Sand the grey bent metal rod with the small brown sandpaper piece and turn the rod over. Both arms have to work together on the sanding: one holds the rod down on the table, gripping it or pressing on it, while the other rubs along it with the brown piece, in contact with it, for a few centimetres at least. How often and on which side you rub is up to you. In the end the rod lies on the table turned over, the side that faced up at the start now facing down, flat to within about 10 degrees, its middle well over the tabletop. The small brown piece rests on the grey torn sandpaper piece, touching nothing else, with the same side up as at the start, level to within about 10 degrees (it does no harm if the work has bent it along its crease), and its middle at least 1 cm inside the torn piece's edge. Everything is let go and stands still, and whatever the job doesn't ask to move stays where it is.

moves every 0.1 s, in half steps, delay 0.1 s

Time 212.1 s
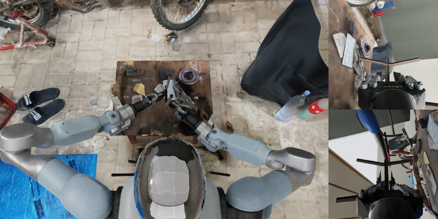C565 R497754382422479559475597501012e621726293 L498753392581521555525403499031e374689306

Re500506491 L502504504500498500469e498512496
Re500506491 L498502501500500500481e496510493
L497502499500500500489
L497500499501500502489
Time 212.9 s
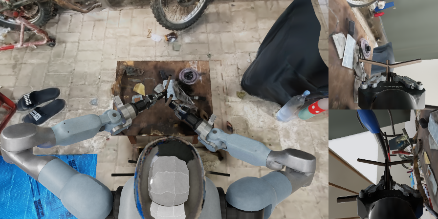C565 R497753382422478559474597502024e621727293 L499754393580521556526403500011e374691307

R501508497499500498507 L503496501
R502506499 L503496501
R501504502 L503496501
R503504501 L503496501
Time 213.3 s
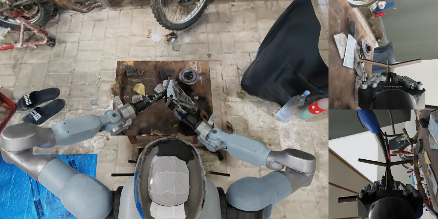C565 R497753382422478558474597502039e621727292 L499755393580522556526403500011e374691307

L503496501
R526508485
R547512469
R576512452500500496510 L495502498503504510490
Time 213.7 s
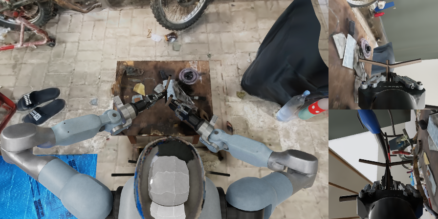C565 R503755379422479559475597502039e624724288 L499754393580521556526403500011e374691306

R592506442502500495510 L490506498506508520490e490498485
R593502450510506475512e553432428 L483512497508510529490e488492481
R580498459515510459507e550420427 L479512498512512537490
R582480467518514457509 L480514497512516541490
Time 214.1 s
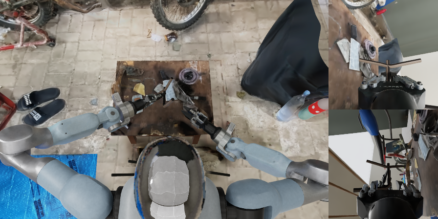C565 R520757370421487561490599507051e633713278 L497757392579533552542410493011e373689305

R580478468520512456506 L481516498512516541490
R584476471519510454508 L483522497512514541490
R587472473517512455506 L485524497512514541490e504488507
R590464479519512454508 L486528494512516541490e505494511
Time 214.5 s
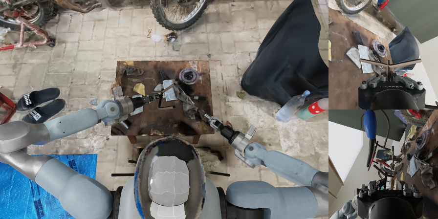C565 R539754364426505567525594521060e640691264 L493762391571552547566428479011e373684306

R591462480519512454506 L487526497513516538490
R575466489516510465506 L492530497514516540490
R554472491511506477500 L489534497512514541490
R523484497505502488500 L490538494510516542490
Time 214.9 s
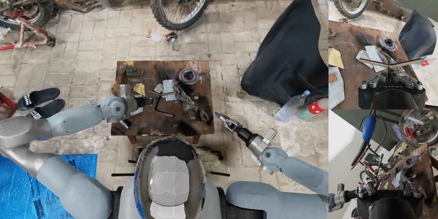C565 R557748361436517574554580528068e640672253 L490768391559567546581454464011e376681310

R504492500 L490540498513516543490
R495496498 L490544498513514543490e532502540
R496496500 L491548496512514541490e534508541
R497496499 L495550496510514537490
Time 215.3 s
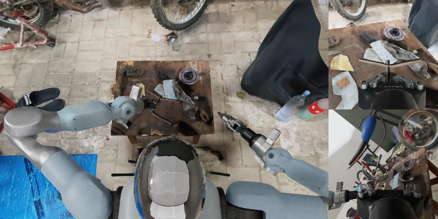C565 R559747361437518575556577529069e639668251 L489777391541578547586485451011e383680319

R497496499 L494554496511514539490
L490554498506508524490
L493552499499502507490
L488532504e500524500
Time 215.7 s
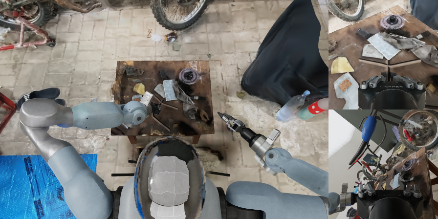C565 R558746361437518575556577529069e639668251 L489787390529582549583504444011e390681326

L490514503e495516496
L494500505
L491500505
L491502505
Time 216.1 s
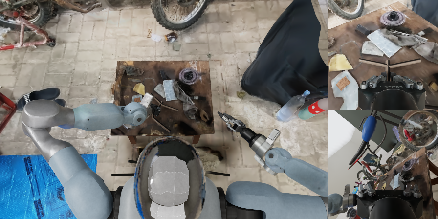C565 R558746361437518575556577529069e639668251 L489789389529583548583504444011e391684327

L491502505
L495502503
L496500502
hold
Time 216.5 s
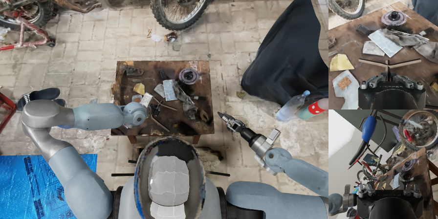C565 R558746361437518575556577529069e639668251 L488789390528583549583504444011e390684326

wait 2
L498508501
L498518501
L499524498
L503526496
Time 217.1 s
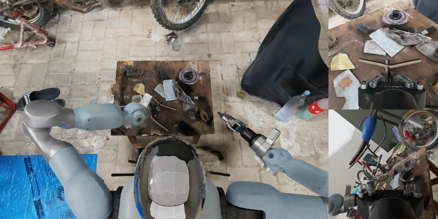C565 R558746361437518575556577529069e639668251 L487791390528583549583505445011e391685327

L503520496
L503514496
L504508498500500500523
L504504498500500500523
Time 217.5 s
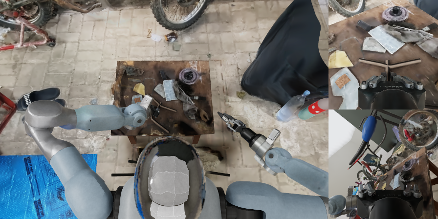C565 R558746361437518575556577529069e639668251 L487794390528583549583505445013e391686327

L503504496500500500519
L500504496500500500506
L500504496
L500504496
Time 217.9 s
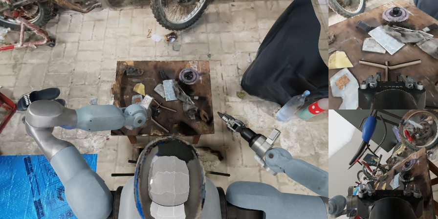C565 R558746361437518575556577529069e639668251 L488794390528582550583505445033e392686327

L500504496
L501502497
L496484488
L490468480
L485444476500500500509
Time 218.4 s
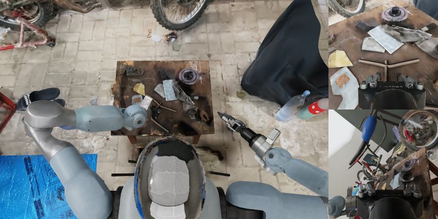C565 R558746361437518575556577529069e639668251 L487793389528582549583505445033e390685326

L486426473500500500509e459480460
L491414478502500499511e461480459
L495412482501500497506
L499426489501502497506
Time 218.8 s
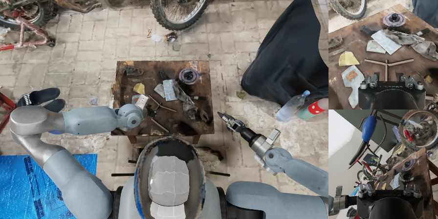C565 R558746361437518575556577529069e639668251 L484779383527583549583505445044e383681320

L499442498
L500470500
L502488504
L498496501
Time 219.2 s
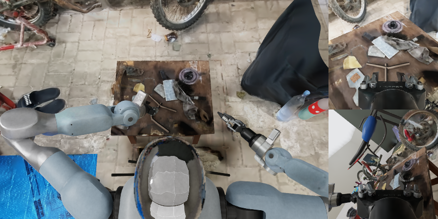C565 R558746361437518575556577529069e639668251 L484770382528582549583504444049e381677316

hold
hold
hold
hold
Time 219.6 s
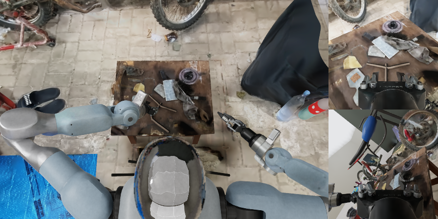C565 R558746361437518575556577529069e639668251 L483770382528582549583504444049e381677316

hold
hold
hold
hold
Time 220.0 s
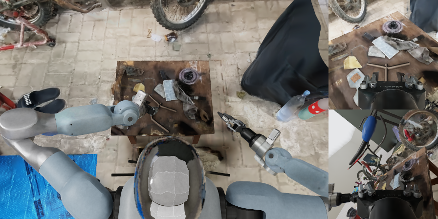C565 R558746361437518575556577529069e639668251 L483770382528582549583504444049e381677316

hold
hold
hold
hold
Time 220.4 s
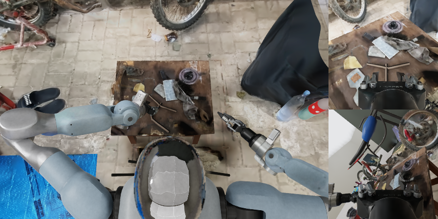C565 R558746361437518575556577529069e639668251 L483770382528582549583504444049e381677316

done
